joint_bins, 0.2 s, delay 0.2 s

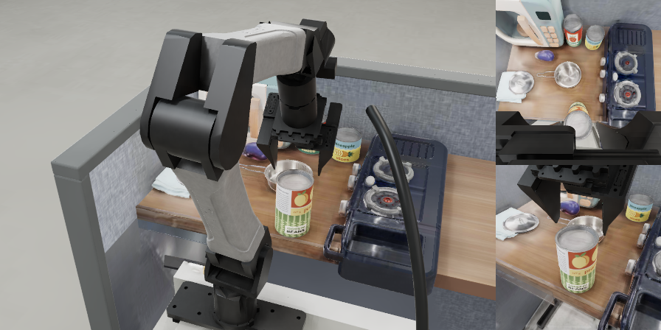R joints -7 68 55 -51 -4 -10, 239 -23 130, 44 2 -90, 7 -100 1, 74. Camera -505 -198 629, 79 28 -55, 33 -94 0

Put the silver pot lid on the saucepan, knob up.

149 133 124 141 129 132 252
